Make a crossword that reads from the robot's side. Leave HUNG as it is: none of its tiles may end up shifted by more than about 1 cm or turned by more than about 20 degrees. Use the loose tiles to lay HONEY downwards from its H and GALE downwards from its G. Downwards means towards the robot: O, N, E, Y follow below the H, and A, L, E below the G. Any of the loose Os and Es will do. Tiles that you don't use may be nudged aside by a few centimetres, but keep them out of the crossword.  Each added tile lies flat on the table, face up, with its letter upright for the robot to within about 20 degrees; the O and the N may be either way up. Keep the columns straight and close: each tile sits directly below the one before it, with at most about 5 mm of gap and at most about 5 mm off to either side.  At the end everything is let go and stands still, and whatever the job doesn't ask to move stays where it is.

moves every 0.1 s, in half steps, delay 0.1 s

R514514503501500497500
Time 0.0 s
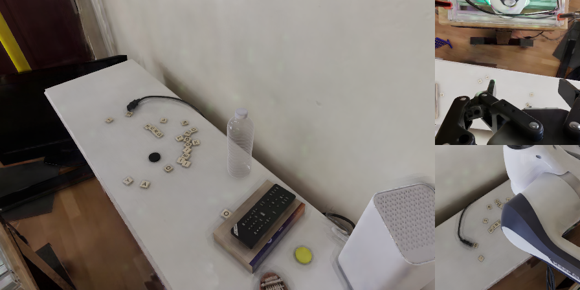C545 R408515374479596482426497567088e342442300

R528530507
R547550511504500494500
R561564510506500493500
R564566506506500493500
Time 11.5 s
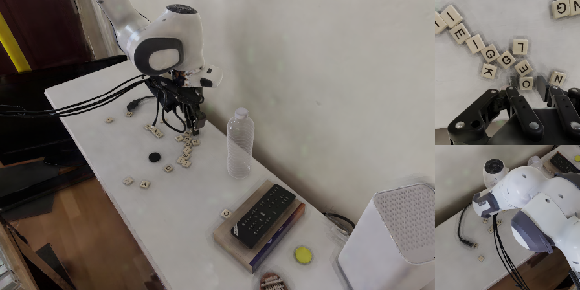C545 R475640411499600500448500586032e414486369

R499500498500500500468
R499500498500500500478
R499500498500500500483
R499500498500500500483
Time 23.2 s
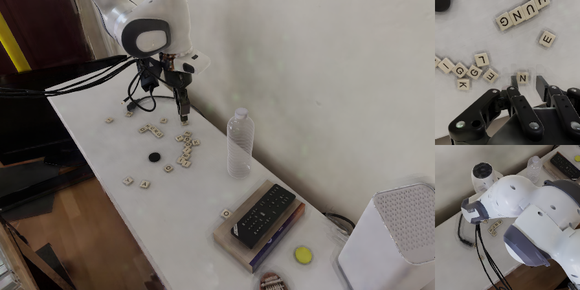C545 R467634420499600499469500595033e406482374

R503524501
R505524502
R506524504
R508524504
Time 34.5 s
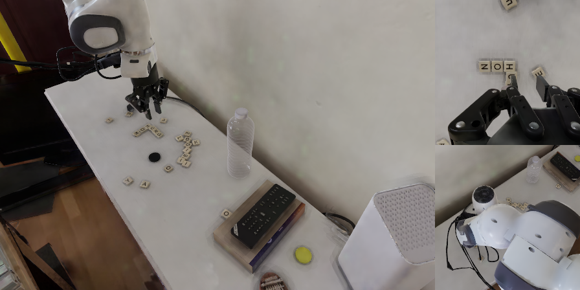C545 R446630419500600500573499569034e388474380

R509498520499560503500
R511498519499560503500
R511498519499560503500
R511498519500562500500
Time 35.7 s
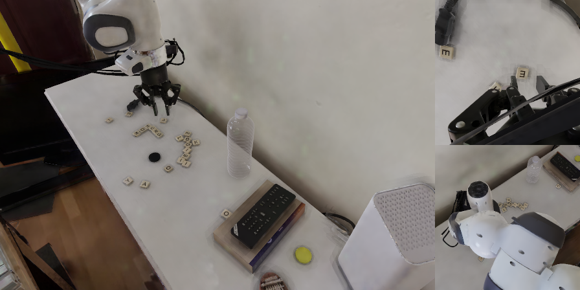C545 R451633423500600500600500495034e384481387

R498500511500520500500
R495496510500514500500
R495494510501510502500
R495492508501508502500
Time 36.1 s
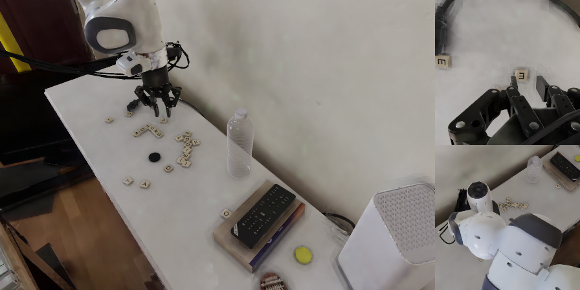C545 R451634423500600500599500490034e383482387

R495492508501508502500
R496494508500506500500
R496496506
hold
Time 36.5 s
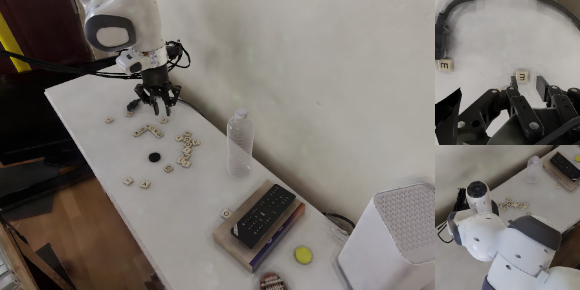C545 R451633424500600500599500487034e382482388

hold
R501502497
R503502497
hold
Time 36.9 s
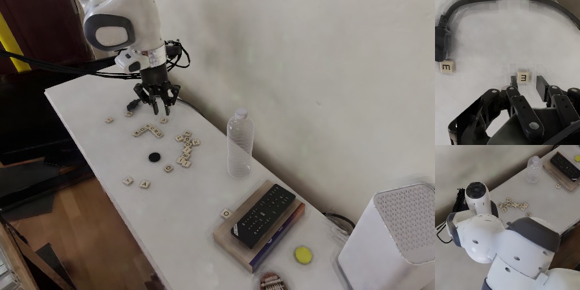C545 R451633424500600500599500486034e381482388

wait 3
R500508500
R500516500
R500518500
R499522503
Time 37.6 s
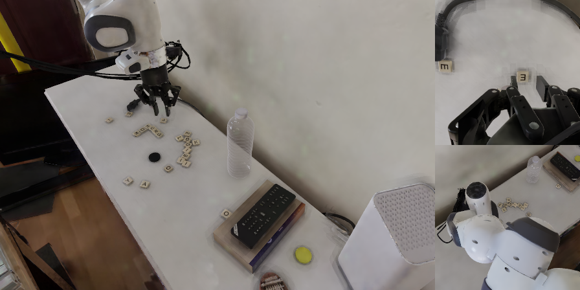C545 R451634424500600499599500486034e381483389

R499522503
R499520504
R501518504
R504518505
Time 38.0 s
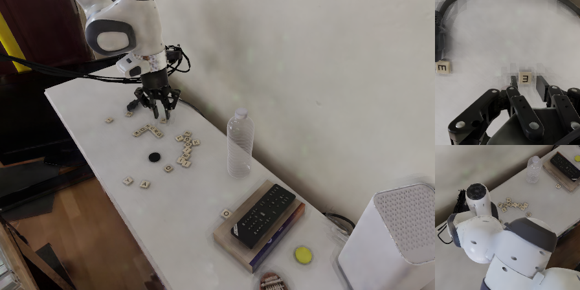C545 R450637424500600498599500486034e382485389

R504516505
R504514505
R504512505
R504510505
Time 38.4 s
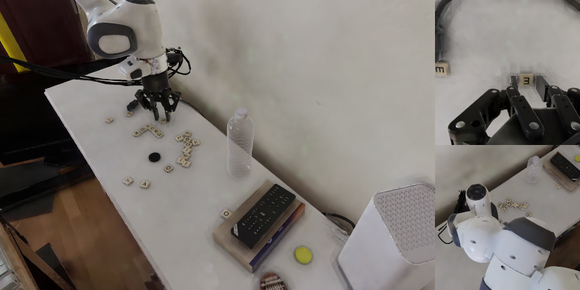C545 R450639424499600498599501485034e382486390

R504508505
R504506505
R504504505
R504502505
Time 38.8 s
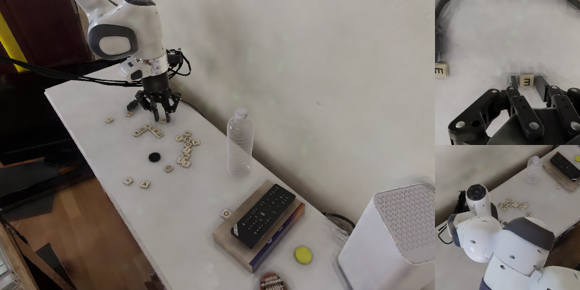C545 R450639424499600499599501485034e383487390

R505502502
hold
hold
hold
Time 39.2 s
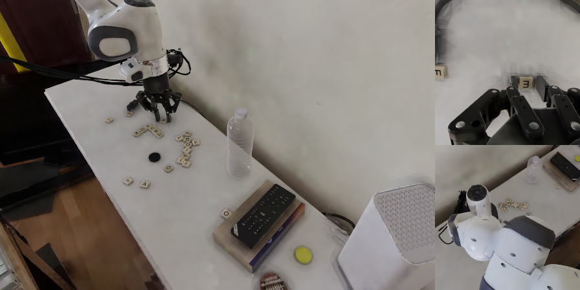C545 R451640424500600500599500486034e383487390

hold
hold
hold
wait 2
R498498501500502500467
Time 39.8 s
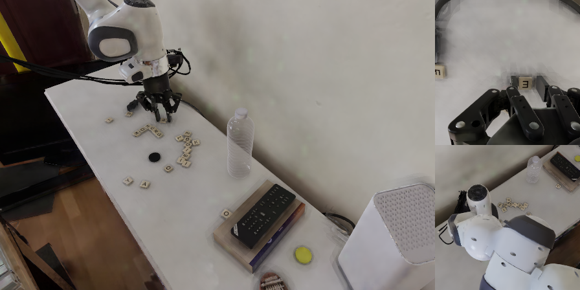C545 R451640424500600500599500487034e384487390

R498498501500502500467
R498498501500502500469
R497498499500500500479
R497498499500500500483
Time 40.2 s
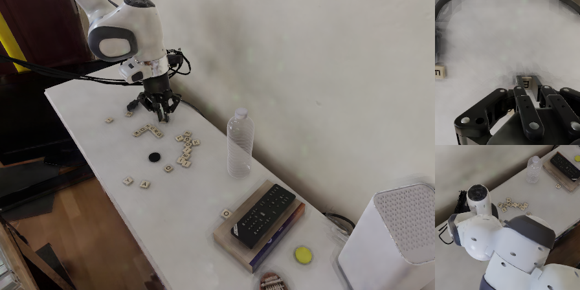C545 R451640424500600500599500486018e384487390

R497498499500500500483
R497498499500500500483
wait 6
R499486498
R499476498
R499464498
R499456496498496501490
R497454491498482501490
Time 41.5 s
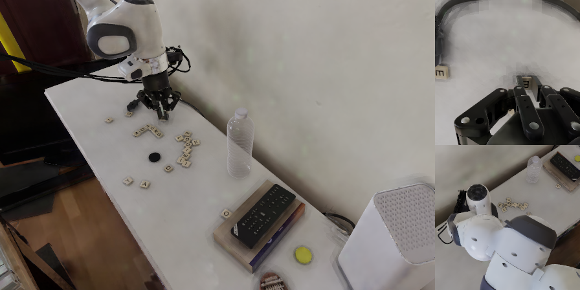C545 R451637425501600501599499486018e383485389

R493458486496470501490
R488466479496458501490
R487472475494450502490
R483482472496446501490
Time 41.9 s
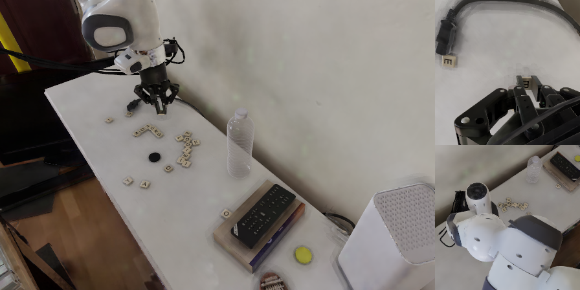C545 R450632425501600501600499503018e382480387

R481488473496444501490
R480494473498444501490
R482496475498442501490
R484494474499442503490
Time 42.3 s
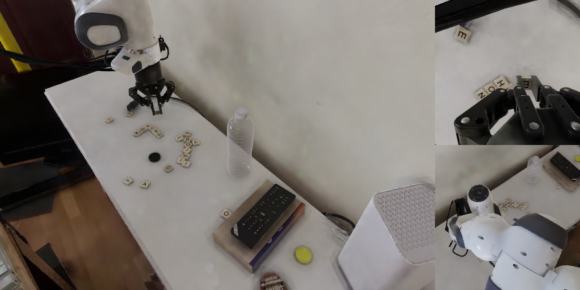C545 R446631422501600500595499530018e383477385

R485494476499442503490
R485492476499444503490
R485492476498444501490
R485494476498444501490
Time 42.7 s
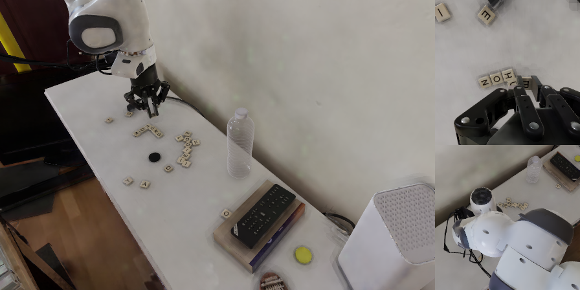C545 R444631419500600500583500556018e385475382

R483494476498442501490
R483496476498442501490
R484496474499442503490
R484496474501444502490
